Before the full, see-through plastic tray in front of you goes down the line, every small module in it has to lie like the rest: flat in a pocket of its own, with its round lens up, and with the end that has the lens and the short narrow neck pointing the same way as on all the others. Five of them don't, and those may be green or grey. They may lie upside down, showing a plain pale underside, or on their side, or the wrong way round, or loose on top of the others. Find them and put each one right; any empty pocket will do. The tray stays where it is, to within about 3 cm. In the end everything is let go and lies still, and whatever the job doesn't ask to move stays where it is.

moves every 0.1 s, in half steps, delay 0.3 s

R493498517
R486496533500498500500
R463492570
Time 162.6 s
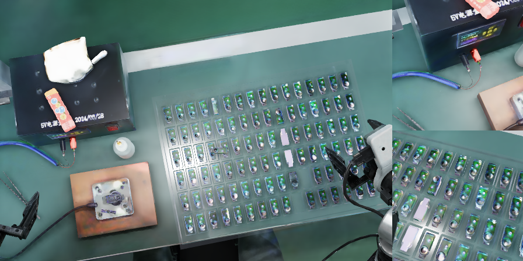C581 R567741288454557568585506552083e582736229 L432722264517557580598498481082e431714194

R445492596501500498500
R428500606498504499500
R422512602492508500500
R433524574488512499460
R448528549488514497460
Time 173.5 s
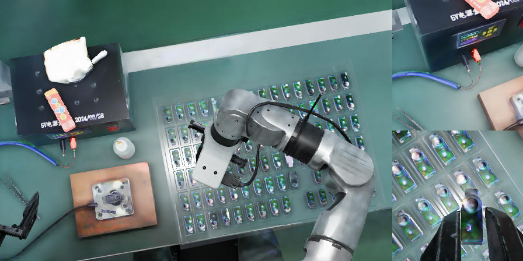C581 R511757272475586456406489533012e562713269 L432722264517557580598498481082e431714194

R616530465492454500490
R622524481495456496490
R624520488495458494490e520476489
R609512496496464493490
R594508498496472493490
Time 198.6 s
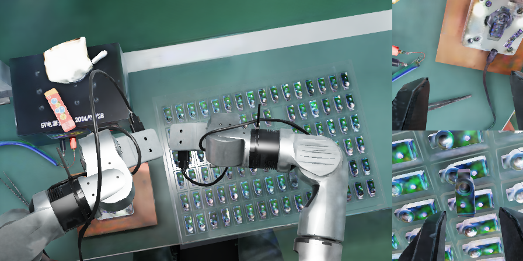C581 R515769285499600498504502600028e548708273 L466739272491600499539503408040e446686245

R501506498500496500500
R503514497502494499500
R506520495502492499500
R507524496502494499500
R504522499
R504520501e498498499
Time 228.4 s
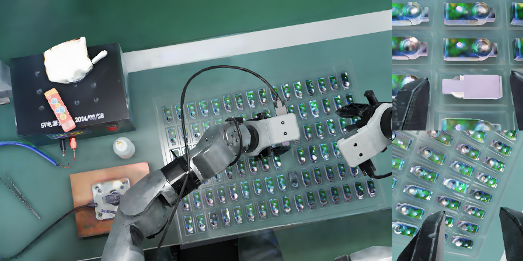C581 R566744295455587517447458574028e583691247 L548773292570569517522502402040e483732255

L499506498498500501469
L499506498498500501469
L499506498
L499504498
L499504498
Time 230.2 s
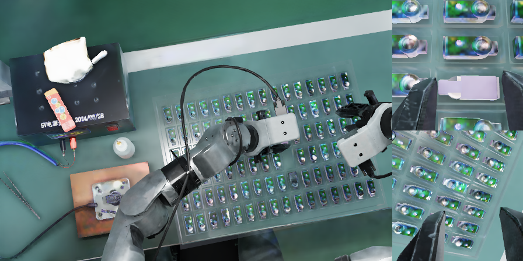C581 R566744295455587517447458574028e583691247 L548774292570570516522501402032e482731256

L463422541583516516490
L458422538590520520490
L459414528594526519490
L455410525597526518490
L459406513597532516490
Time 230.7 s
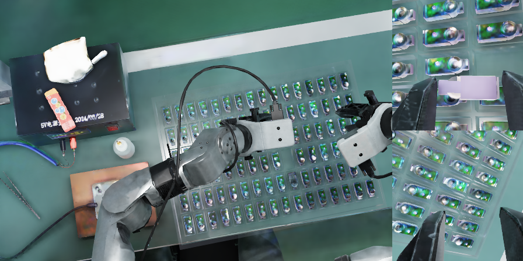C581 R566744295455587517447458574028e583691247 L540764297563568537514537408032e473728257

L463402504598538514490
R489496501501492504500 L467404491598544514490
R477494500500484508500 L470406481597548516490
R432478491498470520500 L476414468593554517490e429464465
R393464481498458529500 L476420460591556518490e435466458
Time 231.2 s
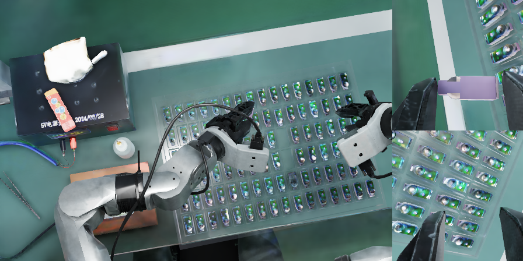C581 R566744295454587517447458573028e583691248 L527749301565543563488587453032e456721255

R367454470494450536500 L477430450589560517490
R361452462493450538500 L476442441586564521490
R363450456491452539500 L469454435581566522490
R366450451491452539500 L461466433576566524490
R368450445490452541500e475514535 L454480428570568524490
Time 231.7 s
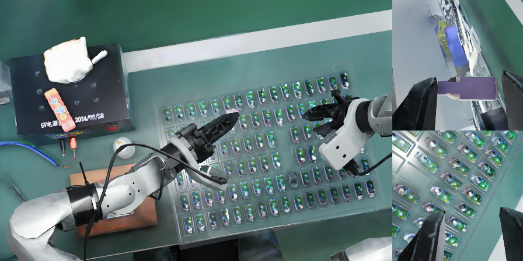C581 R544738291436577498436449557028e579691253 L520735293585514551471593523032e442713247

R369450441490454543500e472520538 L448488427566568525490
R392462450491464539500 L451498438553560524490
R414474460495470532500 L457502448544550519490
R453488476496484520500 L472502469530534513490
R473498484500492508500 L480500484521520508490
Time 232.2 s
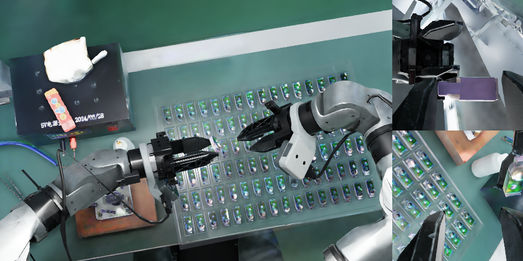C581 R516729280423555468436434540028e574693260 L510731277599512511484563576031e436706240

R491498495 L490494497513508504490
R495500496 L495492503508502502486
R496498499 L496490507
R496498499 L496490507
R500500500 L500500500500500500500
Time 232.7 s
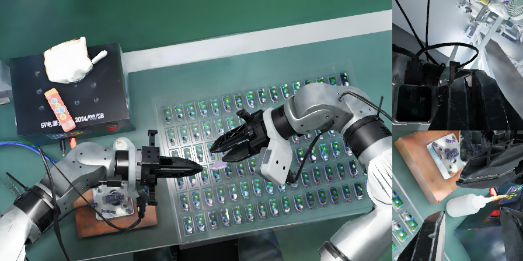C581 R510728277421549462439430537028e571695263 L507733272598517496495552585000e435705239

hold
hold
hold
L499498504
L499498502500498500519
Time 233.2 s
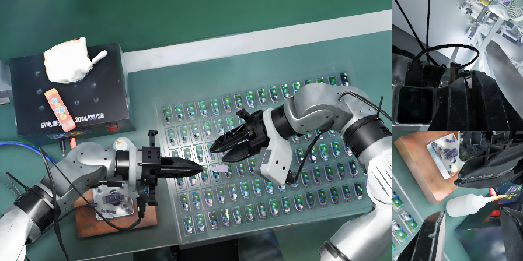C581 R510729277421549462439430537028e571695263 L507733271598518495495552585000e435705239

L499496502500498500519
L499496502500500500515
hold
R501500504493510504500 L504504501502506509500
R506500508485516510500 L511510499501510517500
R527506522469536520500 L523536498506520543500
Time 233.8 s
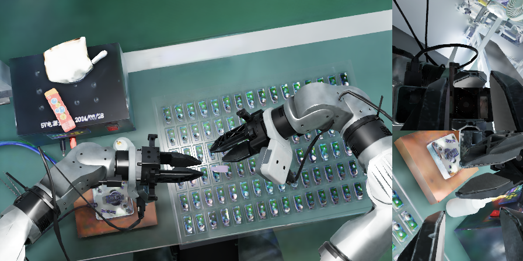C581 R510728277421549462439430537028e572696263 L507733271598518495495552585019e436704240

R547512532456550529500 L530562498508528565500
R566514546453560532500 L529580502513530579500
R569512549455560533500 L521588506514528581500
R577512551456560529521 L511588512518524580509
R581514551457560527521e532534461 L506584514523522579509
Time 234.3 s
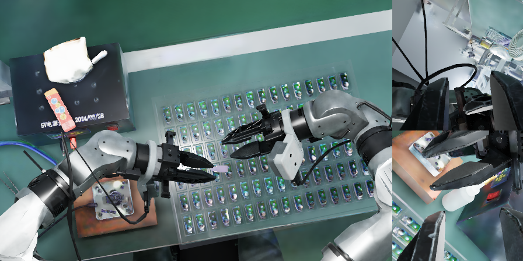C581 R517731281407528476463436567028e576700259 L514740270586548480496545589019e444699247

R573512542462554522511e530526463 L496578520527520579505
R560506536469546520500 L493574525532520578500
R533496522482530513500 L487568532536518575500
R522500511487520509500 L483562539539518574500e617502505
R510502503493510502500 L480548540535514560500
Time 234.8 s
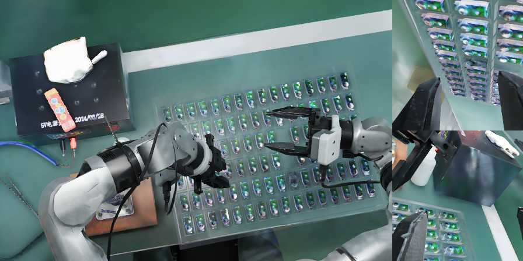C581 R532735291401508512508458591049e582707253 L518757270540588476496528596027e466693258

R507506498494504498500 L478536539534510549500
R505506497 L477520535523502529500
R506506495 L481512528514498515500
R504504495 L484504527510496507500
R504504495 L486504519507498504500
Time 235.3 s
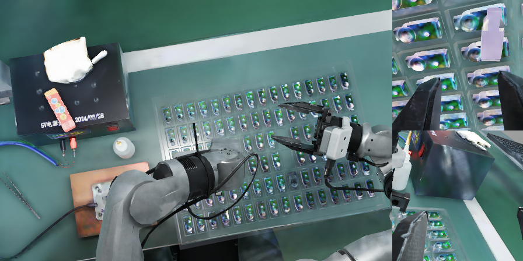C581 R535735293402504520518464591049e583707251 L518767272502600491503509600027e486694259

R501504496 L486502519507498504500
R501504498 L487500517505498504500e503494497
L487500515505498504500
L488500513505498504500
L493500510
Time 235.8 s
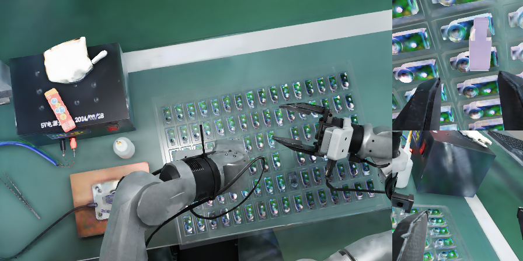C581 R535735292402505520517464592049e584707251 L517768274499600495503505600027e488694259

L495500509
L496500507
L498498506
hold
hold
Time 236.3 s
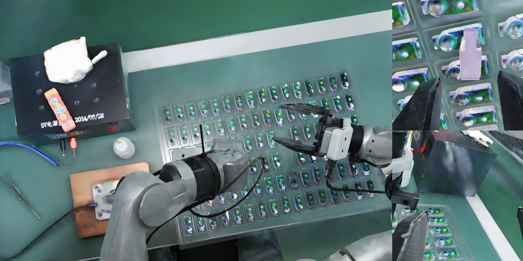C581 R535735292402506520517465592049e584707251 L515769275498600496502504600027e488694258

hold
hold
L501506498499498502500
L499512498
L497518497499496502500
L497522495
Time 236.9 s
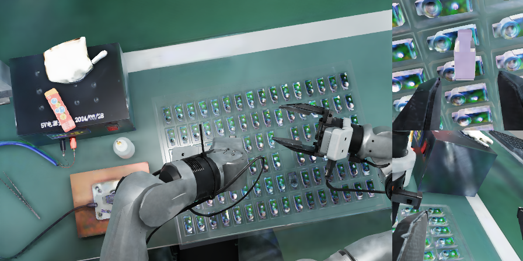C581 R535735292402506520517465592049e584707251 L515769276498600497502503600027e488694258

L498522493
L499520496
L499516496
L501514496
L499510496
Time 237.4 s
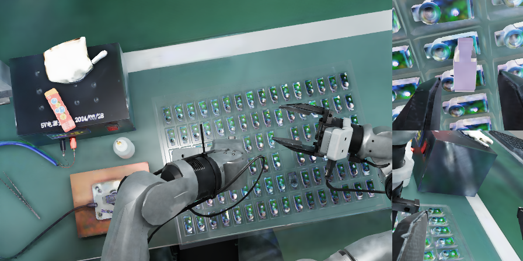C581 R535735292402506520517465592049e584707251 L515772276497600497500503600027e488696259

L501506496
L499504496498498501473
L499504496498498501473
L500504494498500501486
L500504494498500499489
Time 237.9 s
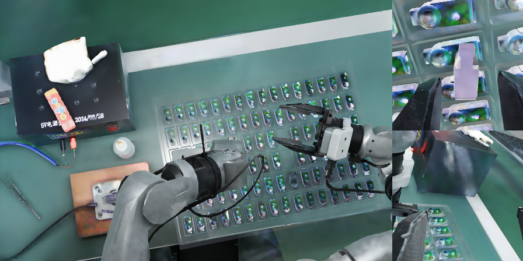C581 R535735292402506520517465592049e584707251 L515773276497600497500503600015e489697259

L500504494498500499489
L500504494498500499489
L500504494
L500504494
L499502496
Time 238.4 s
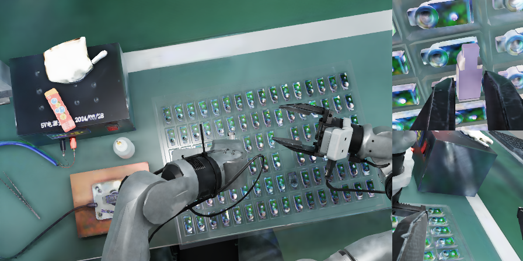C581 R535735292402506520517465592049e584707251 L515773276497600498499502600013e489697259

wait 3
L501496498
L501492498
L501478498
L501464498
R489498495499496510500 L498438508492486485490
R479496492497492518500 L496420515482470470490
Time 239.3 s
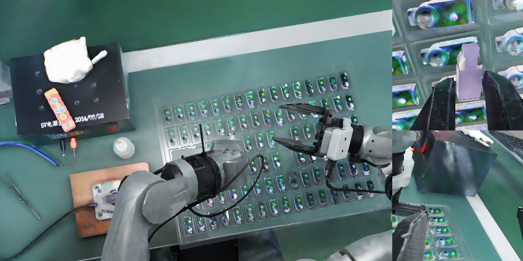C581 R535735292402506520517465592049e583708251 L515773274497600496499504600012e487696259

R441486481493482538500 L489410518470456454490
R410476472491476552500 L489408516463452448490
R388470463487470561500e463576527 L486408519462448443490
R385468465487472561500e452584521 L486410519460446443490
R405466475493478546500 L483408522459444440490
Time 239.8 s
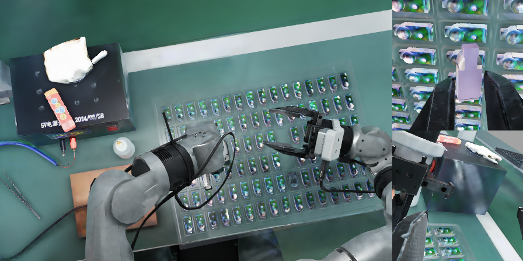C581 R525735289401489510513472595049e580713254 L511759275521596479478525594012e476691259

R426466483499482533500 L483406522459444440490
R460478493499492516500 L480408525459442440490
R474486497500496508500 L481408524459442440490
R490490499 L481410524460442438490
R493494496 L483412524462444439490
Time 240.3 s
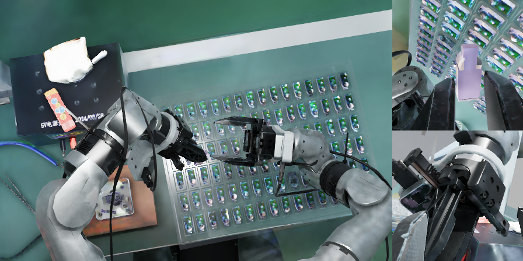C581 R507729283409459498506482598049e573725258 L506744278564571470462563568012e460692256

R495496494e502508494 L490426520469454449490
R495496494e502508492 L496440515476464460490
R495494494 L501458511487476471490
R495492494 L507468506494486479490
R497494497 L509476505499494489490
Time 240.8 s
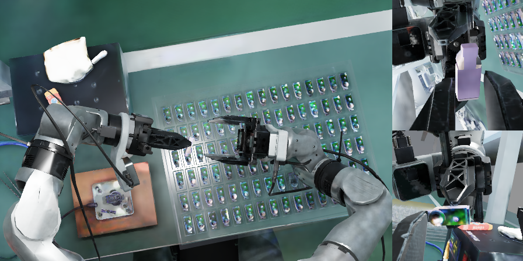C581 R506729284409458499507483598049e571726259 L501730282595530490473593525012e448696251

R499496498 L507478506504498495490
L505482506505498497490
L503484505505500497490
L503482505505500497490
L503484505
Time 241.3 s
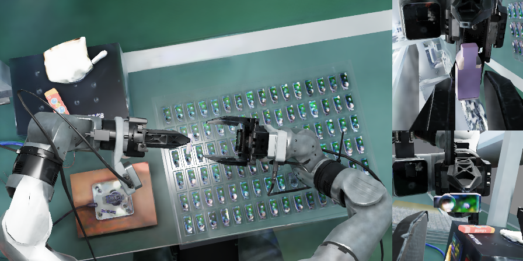C581 R505728283410457497506482598049e571727258 L501728282597523494479596519012e445697249

L503488503
L501494502
hold
hold
hold
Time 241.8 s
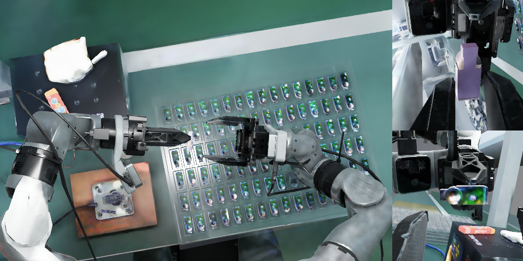C581 R505728283410457497506482598049e571727258 L502726283598522495480596520012e445697249

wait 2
R492496498
R485494496502502499500
R479492492
R478492491
R479490494500502500500
R480492496
R485494496
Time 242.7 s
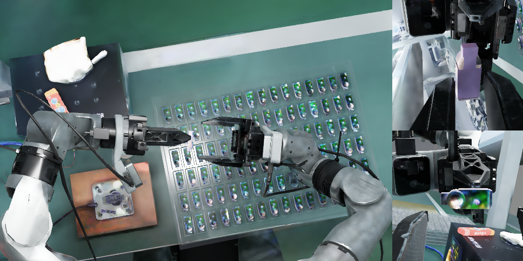C581 R502727282410457498507481598049e571726259 L502726283598522495480596521012e445697249

R488496497
R492498498
R496498499
R498498499502498499460
R498498499502498499460
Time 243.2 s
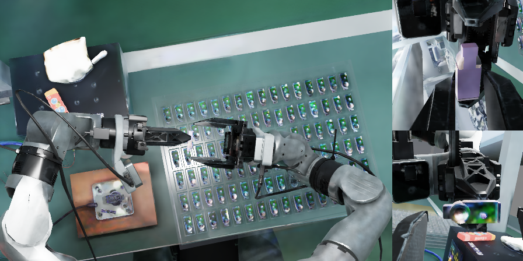C581 R500726282410457500508482598049e571726260 L502726283598522495480596521012e445697249

R498498499502498501466
R500498500500500500469
R500498500500500500469
R500500500500500500469
hold
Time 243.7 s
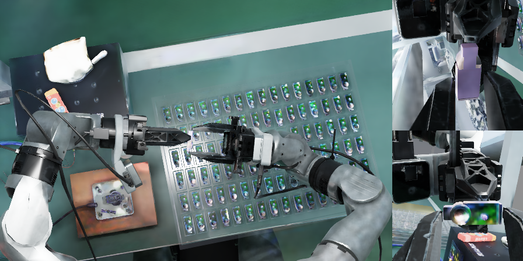C581 R499725282410457499508482598032e570726260 L502726283597522495480596521012e445697249

hold
hold
hold
L501500498500500500514
L501500498500500500508
L500500500501500498506
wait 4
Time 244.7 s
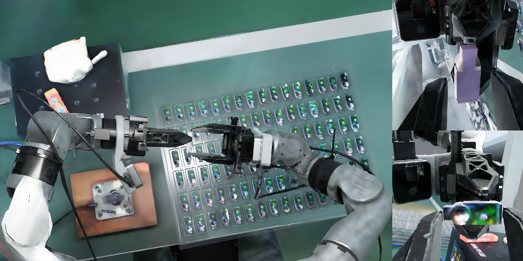C581 R499725282410457498507481598032e570726260 L502725282598521494481596521021e445697249

hold
R504502501 L494500500
R508504500 L489498501
R525516499500496487490 L457496496498490499500
R540526499501494473490 L428494491498482499500
R552542501501490446490 L392502479496468499500
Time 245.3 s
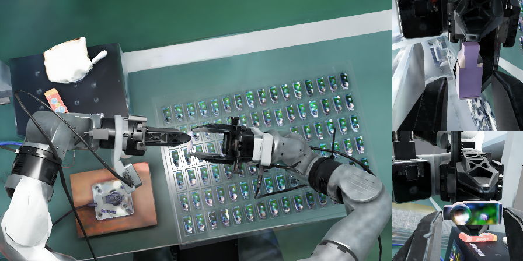C581 R499726282410457498507481598032e572724260 L501725283598521495481596521021e443697247

R552552499500486429490 L380514467494462498500
R557562504497486416490 L371520458493454496500
R559572505494488413490 L374524455493454496500
R565580506495490411490 L393524460493458496500
R572582510497496412490e514458481 L412524466492464498500
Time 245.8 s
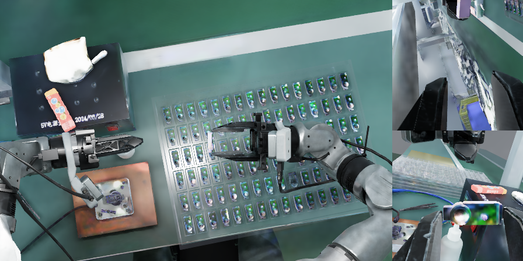C581 R510733283401495491492478597032e578714257 L477725280596519522478596515021e434697233

R578584517497500412490e511468484 L446518478494474498500
R583580524500502413490 L469514485494482498500
R583576528502506413490 L492510493496492499500
R589576532504510416490 L501508496
R594578529504514416490 L504508499
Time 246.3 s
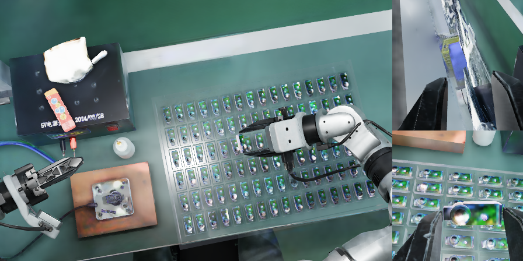C581 R525750285418556485475490596032e581702255 L458728274586518547476597507021e430698218

R592576529503516418490 L503508497
R571564521503514432490 L503506497
R556552516504514445490 L503506497
R535534510503510468490 L502504499
R521522508503506484490
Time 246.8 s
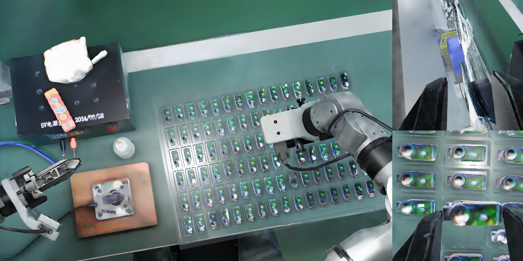C581 R541764290458590491478499597032e578699257 L458728274586518548476597506021e429698217

R511510505502502494490
R507504504
R507500504
R507500504e505508497
R505500504e505508497
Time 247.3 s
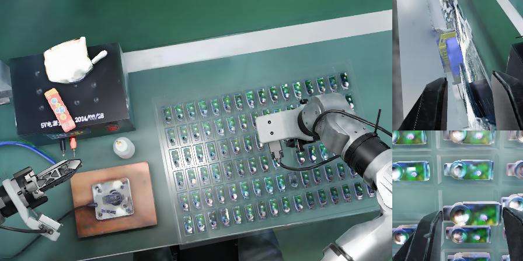C581 R546769291475597493481502598032e576700260 L458728274586518548477597505021e429698217

R504498507
R502496507
R503498503
hold
hold
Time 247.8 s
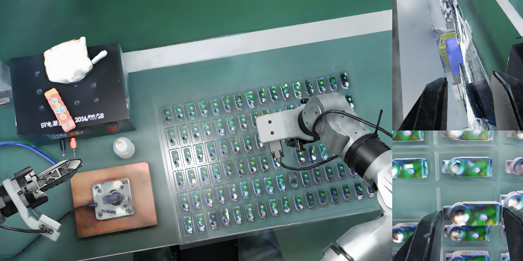C581 R546770292475597494482502598032e576701260 L459728274586518548477597505021e429698217

hold
hold
hold
hold
hold
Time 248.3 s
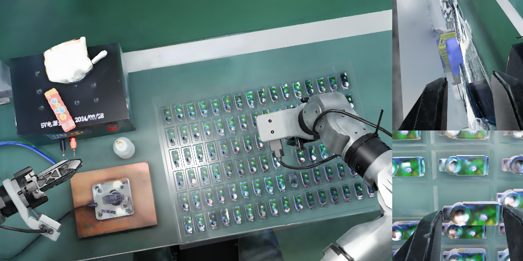C581 R546769292475597494482501598032e577701260 L458728274586518548477597505021e429698217

R499510496499502502490
R500518492497500503490
R498522491496500505490
R495520494498498506490
R493516496
R492510498
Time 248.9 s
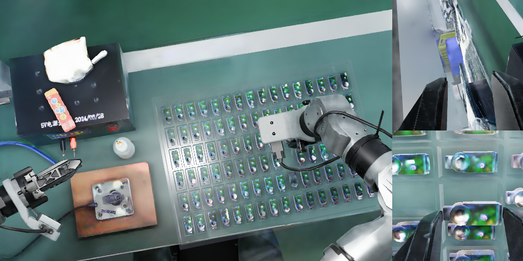C581 R547771291475597493483503598032e577701259 L458728274586518548477597505021e429698217

R494508498
R497508497
R497508497
R495508496
R495506496
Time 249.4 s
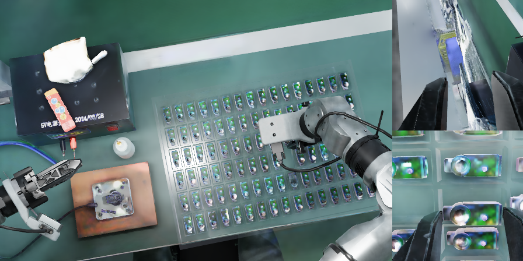C581 R547774291473596493483502598032e577703260 L458728274586518548477597505021e429698217

R497504497
R497504497
R497504497
R495504494
R497502497
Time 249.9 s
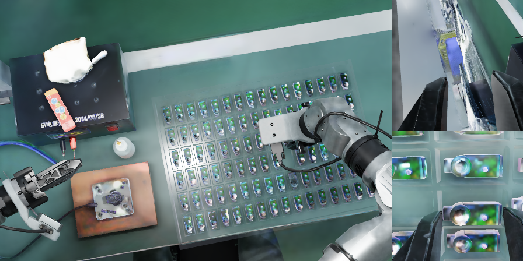C581 R547774291473596493483502598032e577703260 L458728274586518548477597505021e429698217

hold
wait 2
R499500498500500500514
R498500499500500500509
R500500500500500500507
hold
